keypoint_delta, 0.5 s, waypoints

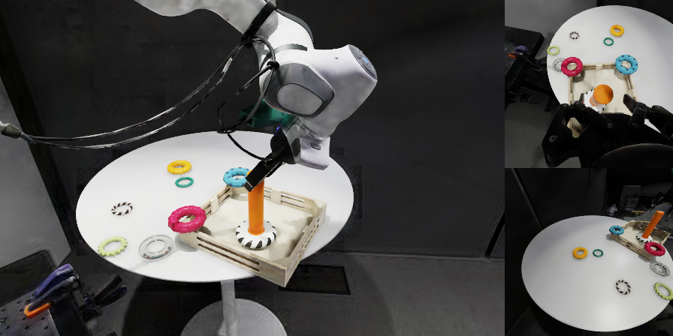R 11 351 593, -47 81 34, 57 -2 82, 88. Camera 528, 0 48 88, 100 1 0

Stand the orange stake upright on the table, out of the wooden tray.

R498507500501498499495502492
